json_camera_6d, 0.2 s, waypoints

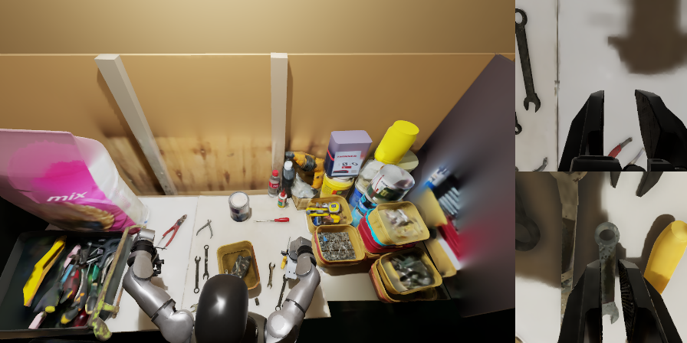R 158 433 1006, -2 67 74, -97 -19 14, 11. L -408 397 863, 1 78 62, -99 10 -11, 21. Camera 1051, 2 -66 -75
{"right": {"position": [0.158, 0.433, 1.006], "rotation": [-0.237, 0.717, -0.655, -0.971, -0.192, 0.142], "gripper": 0.011}, "left": {"position": [-0.408, 0.397, 0.863], "rotation": [0.148, 0.617, -0.773, -0.989, 0.102, -0.108], "gripper": 0.021}}

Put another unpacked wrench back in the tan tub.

{"right": {"position": [0.159, 0.417, 0.985], "rotation": [-0.238, 0.719, -0.653, -0.971, -0.193, 0.141], "gripper": 0.000}, "left": {"position": [-0.408, 0.397, 0.863], "rotation": [0.148, 0.617, -0.773, -0.989, 0.102, -0.108], "gripper": 0.021}}
